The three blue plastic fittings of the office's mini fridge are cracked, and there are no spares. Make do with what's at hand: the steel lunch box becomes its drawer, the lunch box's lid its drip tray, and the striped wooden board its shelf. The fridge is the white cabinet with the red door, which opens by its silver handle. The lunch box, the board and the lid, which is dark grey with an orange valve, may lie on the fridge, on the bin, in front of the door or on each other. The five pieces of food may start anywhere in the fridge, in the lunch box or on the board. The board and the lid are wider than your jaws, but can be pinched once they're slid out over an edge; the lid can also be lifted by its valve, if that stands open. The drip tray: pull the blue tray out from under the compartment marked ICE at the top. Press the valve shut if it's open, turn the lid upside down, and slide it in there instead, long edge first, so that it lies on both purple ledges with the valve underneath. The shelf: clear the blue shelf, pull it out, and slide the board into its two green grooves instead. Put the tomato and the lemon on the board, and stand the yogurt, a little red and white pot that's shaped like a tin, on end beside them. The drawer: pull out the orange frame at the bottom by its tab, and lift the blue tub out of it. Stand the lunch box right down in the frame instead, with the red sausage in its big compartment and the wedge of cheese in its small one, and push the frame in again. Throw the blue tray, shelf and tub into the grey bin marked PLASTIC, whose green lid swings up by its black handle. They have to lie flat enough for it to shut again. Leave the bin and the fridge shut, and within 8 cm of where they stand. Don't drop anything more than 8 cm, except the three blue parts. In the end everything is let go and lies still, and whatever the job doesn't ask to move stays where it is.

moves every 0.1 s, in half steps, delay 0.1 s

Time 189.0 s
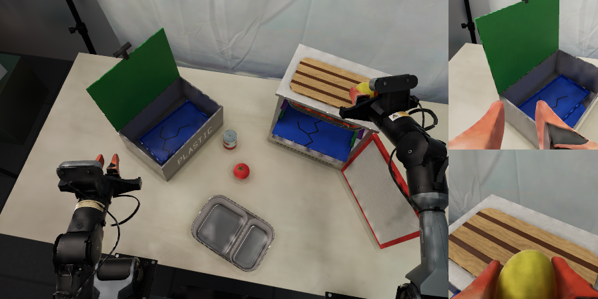C565 R584650363489544589599498513041 L436662329499539592600500501025

R538468421506516501500
R535472419506518501500
R535476415508518499500
R535480415508518499500
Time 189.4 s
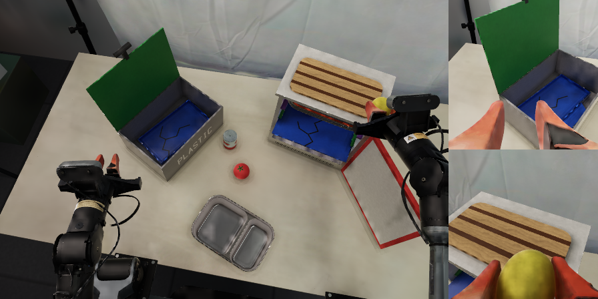C565 R589647350497542591600498505041 L436662329499539592600500501025

R533484416508518499500
R532488414506518499500
R530492414506518499500
R530496414508520499500
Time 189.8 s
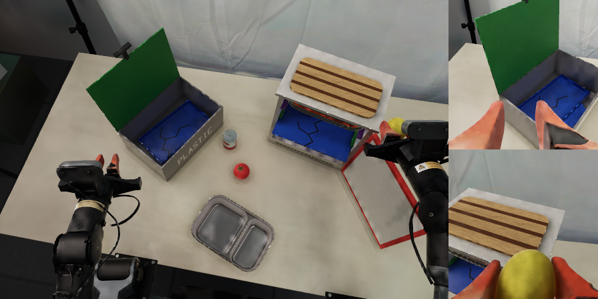C565 R593645336505540592600497496041 L436662329499539592600500501025

R528500412508520499500
R528504414508520499500
R526508415508520499500
R525512417508520499500
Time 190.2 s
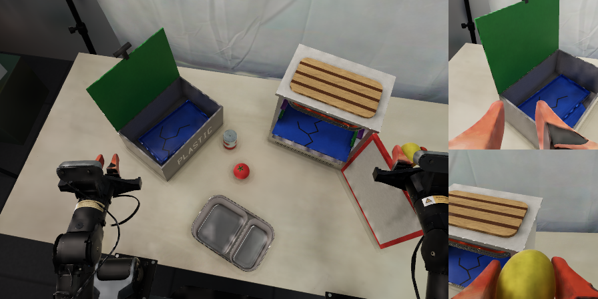C565 R597646322515537592599496486041 L436662329499539592600500501025

R524514421508520499500
R517508444508516499500
R515508455508514499500
R514508459508512499500
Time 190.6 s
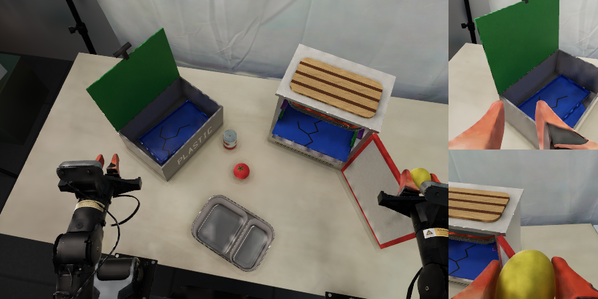C565 R599648310523534591597496477041 L436662329499539592600500501025

R512508462508512499500
R511508468506510499500
R510506472506508499500
R509504478506508499500
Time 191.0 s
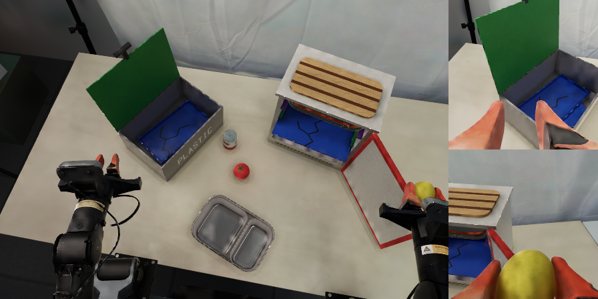C565 R601650305528532590596497471041 L436662329499539592600500501025

R507502481506506499500
R505502483506504499500
R505500481506506499500
R503502483504504499500
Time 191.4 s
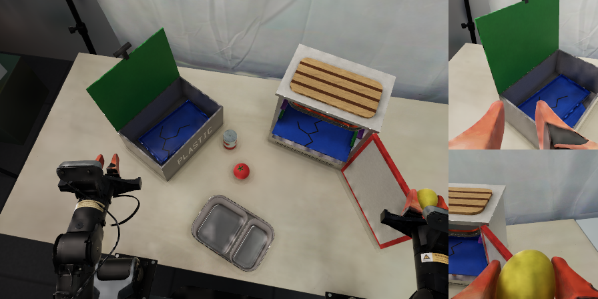C565 R601652302531531590595497468041 L436662329499539592600500501025

R502500489
R501498494
R500496498
R500496498
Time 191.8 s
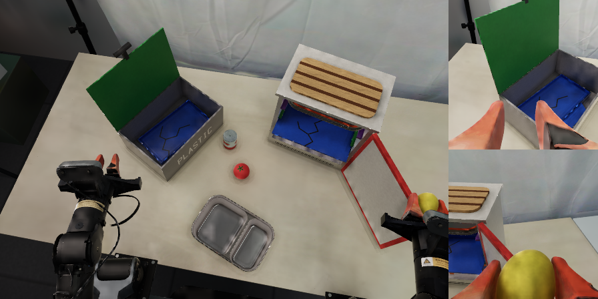C565 R602652301532531589595497468041 L436662329499539592600500501025

R500496498
R502496498
R502496500
R500496500
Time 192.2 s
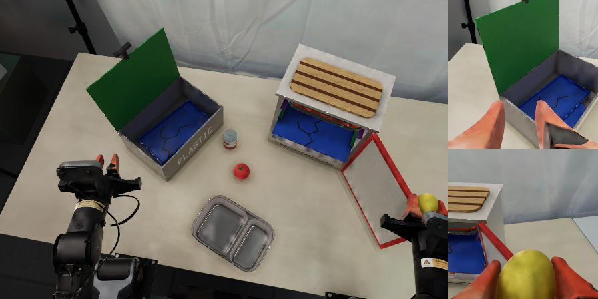C565 R602652300532531590594497467041 L436662329499539592600500501025

R500496500
R500494500
R500496502
hold
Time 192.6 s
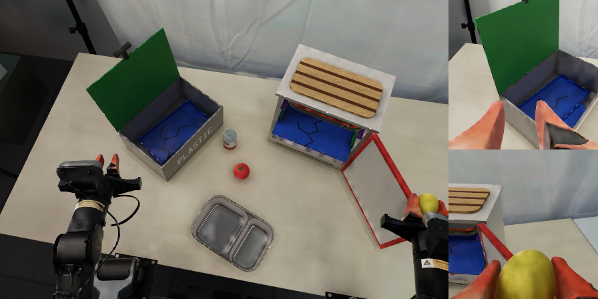C565 R602652300532530590594497467041 L436662329499539592600500501025

hold
hold
hold
hold
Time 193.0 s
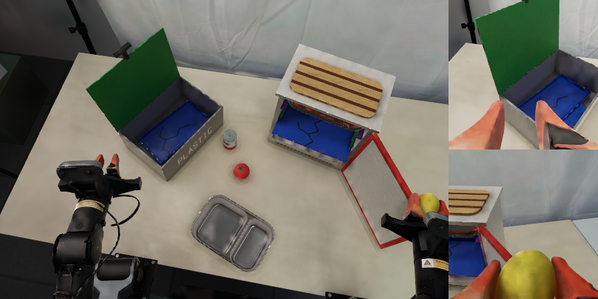C565 R602652300532530590594497467041 L436662329499539592600500501025

hold
L528500512501512494507
L558500521504524487507
L563498524506526485500
